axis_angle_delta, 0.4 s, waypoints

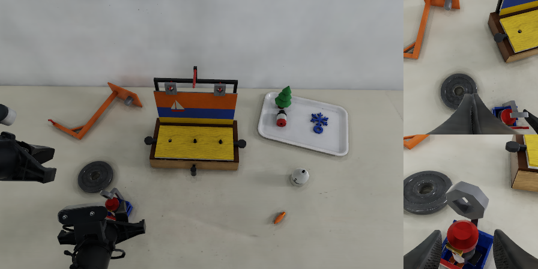R 273 191 72, 83 13 -54, 16 -99 2, 46. L 317 276 236, 61 -21 -77, -33 -95 0, 0. Camera 91 -20 628, 58 2 -81, 4 -100 0

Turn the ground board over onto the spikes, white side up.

right position: 0.0 -11.8 1.4; rotation: -0.91 0.41 0.01 25.7; gripper: 4.6
left position: 0.0 0.0 0.0
